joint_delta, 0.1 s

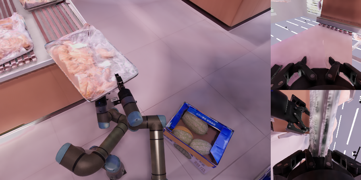R joints 150 -48 23 -156 -71 87, 248 587 733, 18 98 0, -6 1 100, 49. L joints 120 -108 126 -250 -64 22, 146 676 698, 27 66 70, -88 46 -10, 87. Camera -21 -76 1600, 30 50 -82, 85 -52 -1

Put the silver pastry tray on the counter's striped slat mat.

R498502495503507500538 L503500496505499498501
